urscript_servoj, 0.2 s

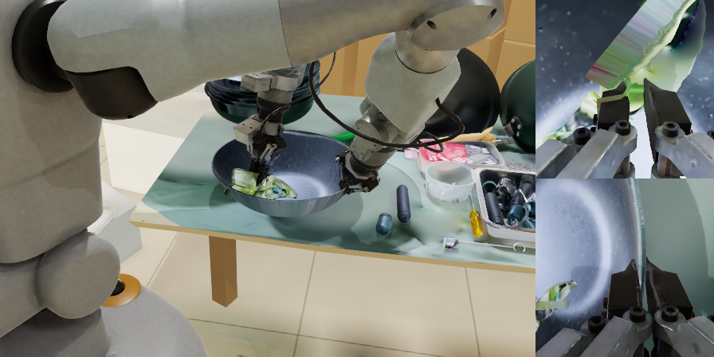R joints 55 33 -122 98 146 -16 2, 518 -239 72, 39 44 -81, -9 -86 -51, 5. L joints 150 91 -96 -58 -14 -41 77, 451 -65 58, -25 6 -97, 14 99 2, 10. Camera -386 -689 674, 71 50 -50, 58 -81 1
servoj([0.9560, 0.5843, -2.1214, 1.7060, 2.5429, -0.2827, 0.0301]) # right
rq_move(240) # right
servoj([2.6155, 1.5955, -1.6778, -1.0147, -0.2409, -0.7179, 1.3486]) # left
rq_move(227) # left

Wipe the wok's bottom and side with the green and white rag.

servoj([0.9557, 0.5835, -2.1226, 1.7023, 2.5424, -0.2817, 0.0314]) # right
rq_move(255) # right
servoj([2.6019, 1.5933, -1.6487, -1.0310, -0.2276, -0.7070, 1.3827]) # left
rq_move(255) # left
